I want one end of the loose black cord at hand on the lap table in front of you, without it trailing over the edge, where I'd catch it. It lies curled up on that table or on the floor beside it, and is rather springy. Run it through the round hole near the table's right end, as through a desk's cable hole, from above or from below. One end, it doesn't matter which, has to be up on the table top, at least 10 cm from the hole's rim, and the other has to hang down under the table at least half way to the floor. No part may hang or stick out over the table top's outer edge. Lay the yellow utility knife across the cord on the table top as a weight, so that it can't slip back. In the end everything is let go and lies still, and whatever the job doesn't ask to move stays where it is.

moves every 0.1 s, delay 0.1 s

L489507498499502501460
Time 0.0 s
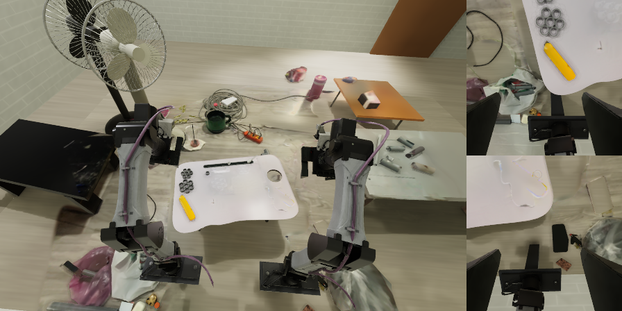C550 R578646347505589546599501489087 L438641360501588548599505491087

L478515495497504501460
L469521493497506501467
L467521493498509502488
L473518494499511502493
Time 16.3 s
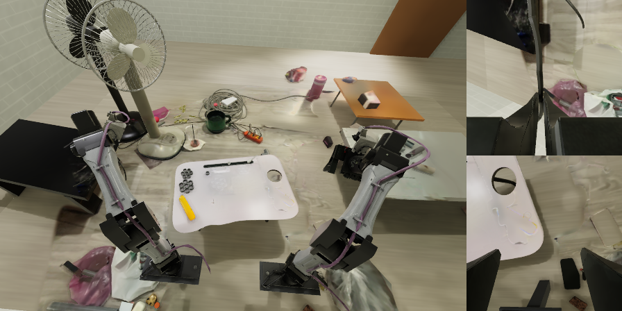C550 R604648356496572569595524480087 L380635364452569554584555503005

R512499514512497510500 L523462510511501500495
R510499512510497509500 L527464510511502499495
R508499511509497509500 L529466511511502499495
R508498510509498508500 L531468511512503498496
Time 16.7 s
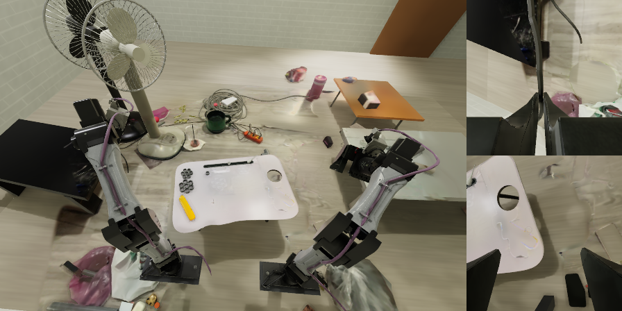C550 R610648359492565576593533482087 L389624368455563563584554506005

R504497508507498507500 L533471510511504498495
R498498505505498505500 L535474509511504497495
R495498504503498504500 L536476509511505497495
R495498503503498504500 L536480509510505495495
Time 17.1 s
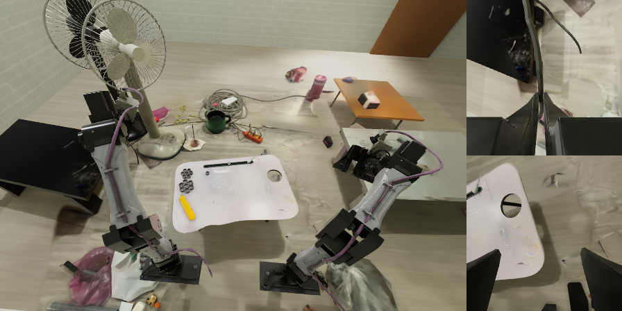C550 R612648361490561579592536483087 L401616372461556573586551506005

R495497502502498503500 L537481510510506495495
R495498502502498503500 L538483511509506494495
R497498502 L540486511509507493495
R498499501 L540487511509507493496
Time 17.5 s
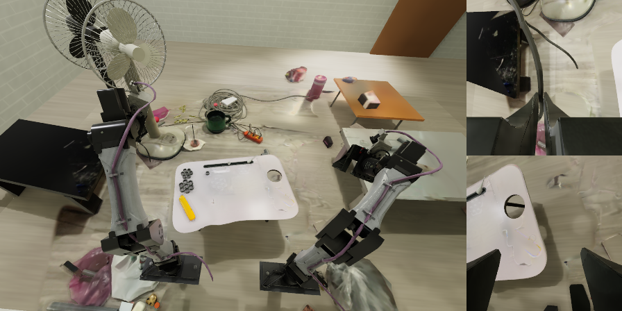C550 R611648361488560579591538485087 L415612375471552581589546502005

L541488510508507492495
L541493510506508491495
L541497511505508491495
L541497512505508490496
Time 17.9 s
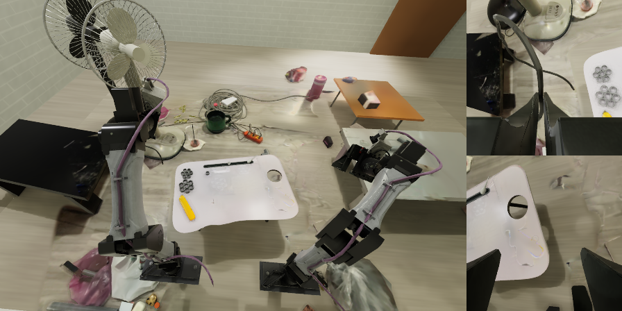C550 R611647361487559580591539486087 L429609378483547587592539496005

L543500510504508490496
L543503510503508489496
L543506510502509489496
L543509511501509489496
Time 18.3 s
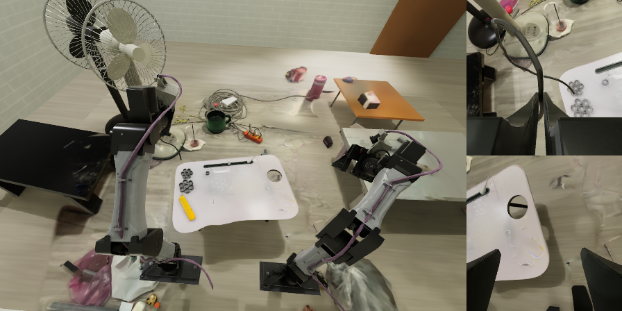C550 R611648361487559580591539486087 L444607381497542591595531489005

L544510510501509489496
L545511510500509489495
L545511509499509489496
L545511509499509489496
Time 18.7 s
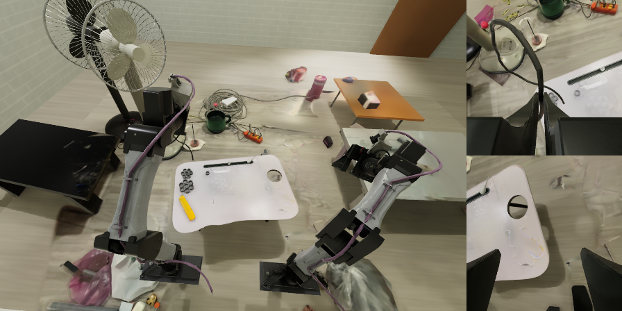C550 R611648361487559580591539486087 L459608384510539592596521480005

L545512510499509489496
L545515510497509489495
L546517510496509489496
L547518512496508489496
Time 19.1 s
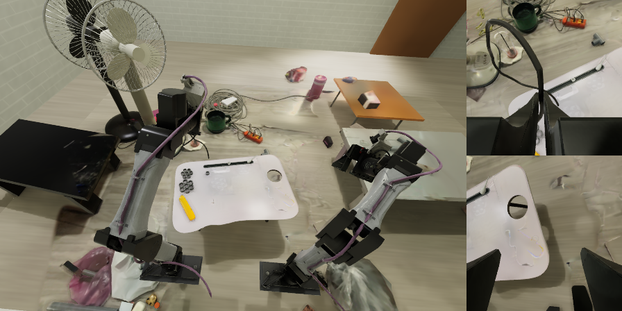C550 R611648361487559580591539486087 L473607385524534591595511471005

L547522514495508490496
L547525514494508490495
L547524514493508490496
L548524513493508490496
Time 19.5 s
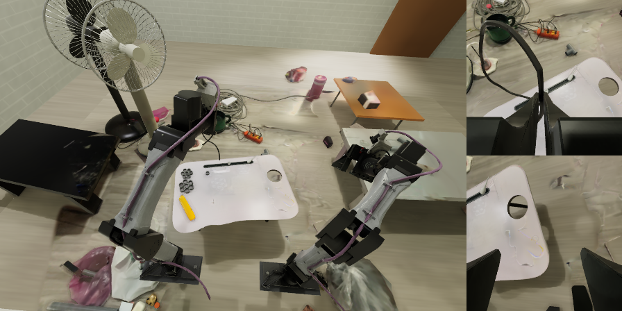C550 R611648361487559580591539486087 L488609388536530588593500463005

L548523513493507490496
L548523512493507491496
L548524511493507491496
L548524512493507491496
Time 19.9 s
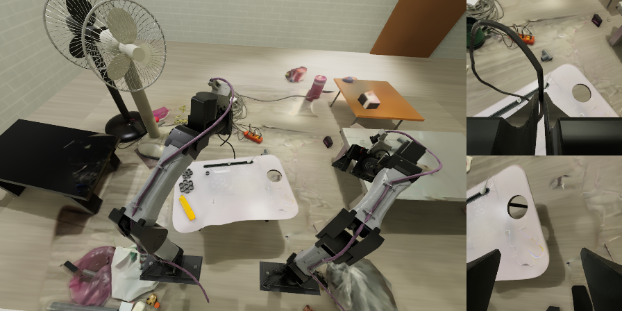C550 R611648361487559580591539486087 L504611390545528585589489456005

L547524511493507491496
L548525511492506491496
L549524510492506491496
L549522510493506491496
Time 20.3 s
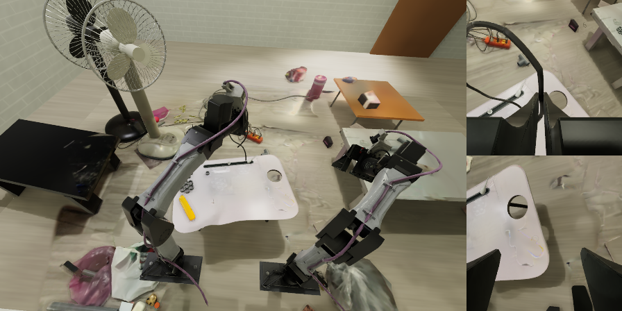C550 R611648361487559580591539486087 L519616392554526580584477451005

L548517510494506490496
L547513509494506490496
L547510509494506490496
L546509509495505490496
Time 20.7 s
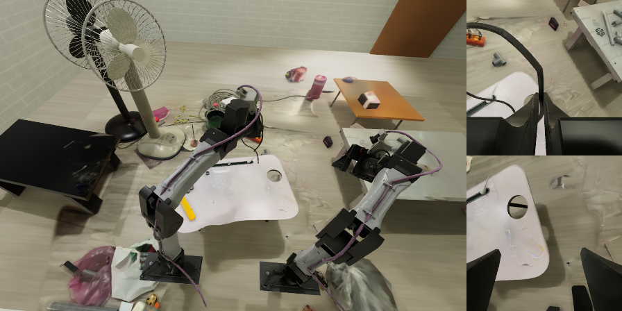C550 R611648361487559580591539486087 L534620394560525576579466448005

L541509508495505491496
L535510507495504493496
L529508507496503494496
L521505506498502496496
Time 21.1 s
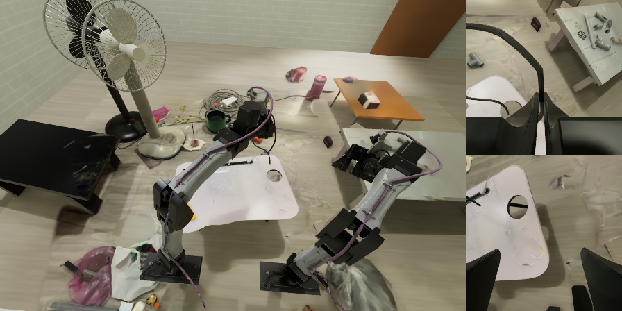C550 R611648361487559580591539486087 L545622395565523573574458447005

L518505505498502496496
L517505506499502497496
L517506506498502497496
L516509506498502498496
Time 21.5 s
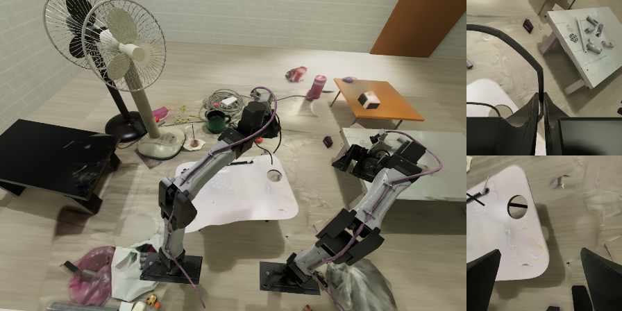C550 R611648361487559580591539486087 L549622395567521572571454447005

L516509506498502498496
L515508506499502498496
L516507505499503498496
L513507505
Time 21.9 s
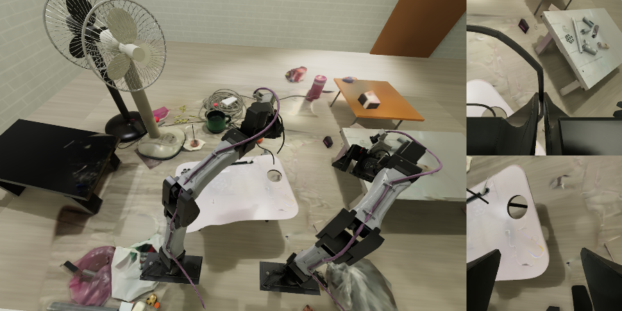C550 R611648361487559580591539486087 L552623395568520571570452447005

L510507505
L508507505
L507507504
L507507504
L507507504
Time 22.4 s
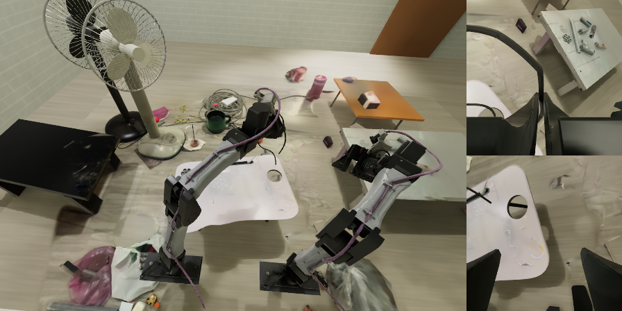C550 R611648361487559580591539486087 L553623395568520570569451447005

L506507504
L504504502
L501501501
L500498500
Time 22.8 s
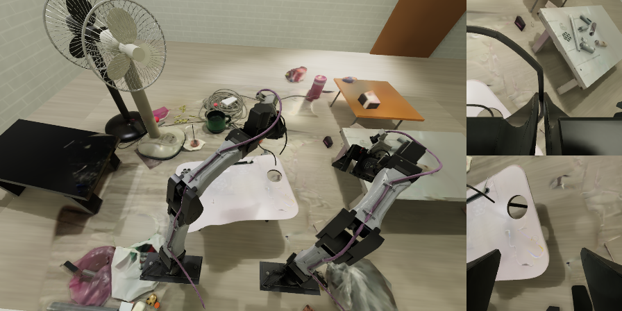C550 R611648361487559580591539486087 L555625396569521569569451446005

L499498500
L499498500
hold
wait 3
L501509501
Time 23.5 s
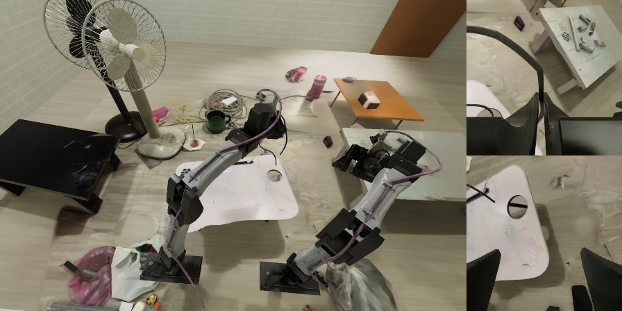C550 R611648361487559580591539486087 L555625396569521569568451446005

L503520501
L504540501
L504554499496499504496
L501540497497499503496
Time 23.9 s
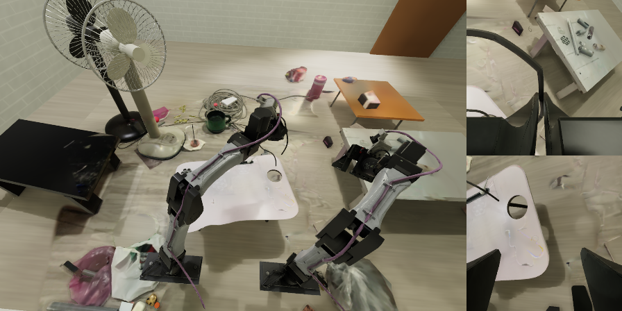C550 R611647361487559580591539486087 L557633398570518569567451445005

L500535496498499503496
L499536497
L498545493498500504496
L496549490496500505496
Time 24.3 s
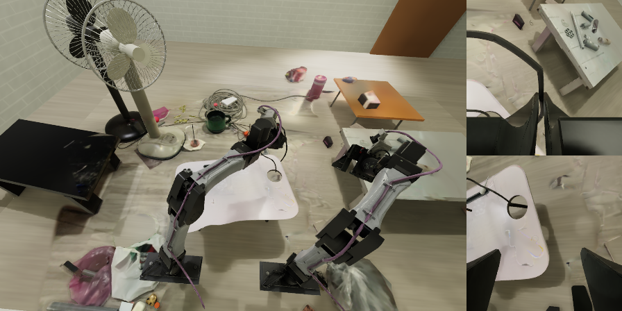C550 R611647361487559580591539486087 L559644398570519569567451444005

L498545481495502508496
L499539473495503511496
L499522477498502508496
L501516472498503509496
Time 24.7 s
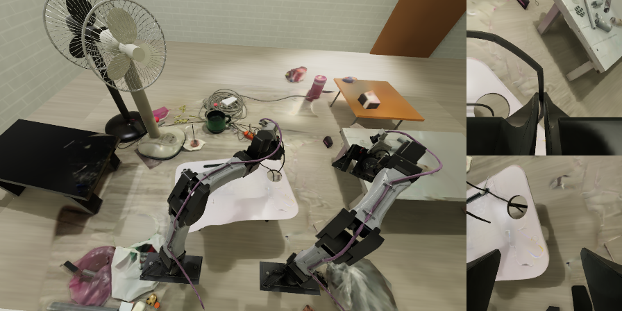C550 R611647361487559580591539486087 L561659392571528564569454444005

L502512468497503510496
L505509464497503512496
L508506463497503511496
L507498467498503511496
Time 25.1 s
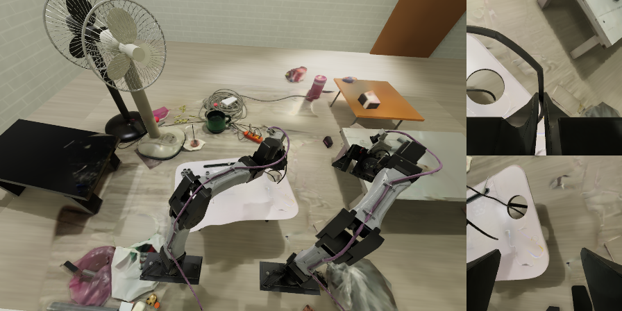C550 R611647361487559580591539486087 L564666380570542557571459443005

L505488472498503511496
L501482476498504513496
L499485477497506515496
L492497483496507517496
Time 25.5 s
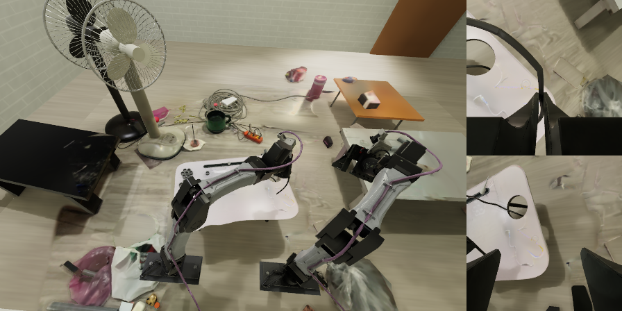C550 R611647361487559580591539486087 L565662369566556549573466440005

L487510489495508518496
L479525497494509520496
L474530503493510520496
L471533509494510518496
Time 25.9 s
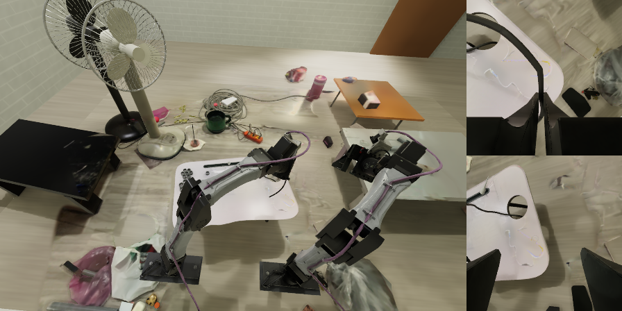C550 R611647361487559580591539486087 L560666365557573539573478435005

L467533517494508515496
L475526513496506511496
L476527511496506510496
L474529509496507510496
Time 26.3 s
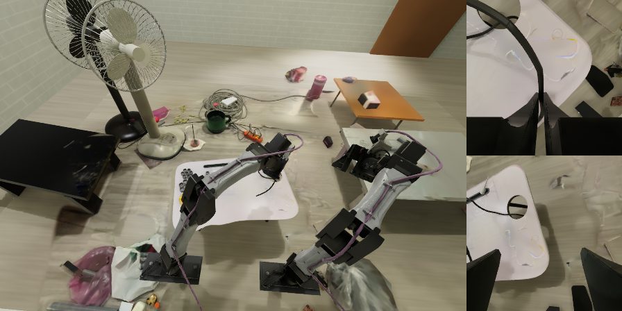C550 R611647361487559580591539486087 L552674369549581532571484432005

L472531510495506510495
L466538509493506513495
L462544506492506516495
L466543503492506515495
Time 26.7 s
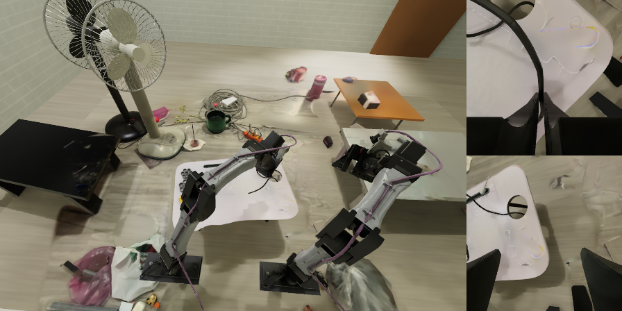C550 R611647361487559580591539486087 L544680373543586527569489428005

L464542500492507515495
L460542496490508517495
L463540495490507516495
L463542494490507517495
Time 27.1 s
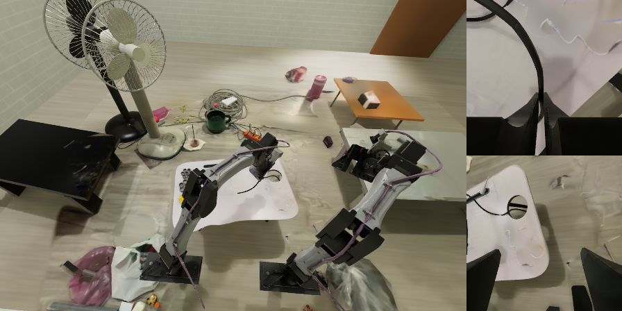C550 R611647361487559580591539486087 L535688374532593520565493424005

L461542492491507517496
L462540491491507517495
L459543490491506518495
L458544490491506518496
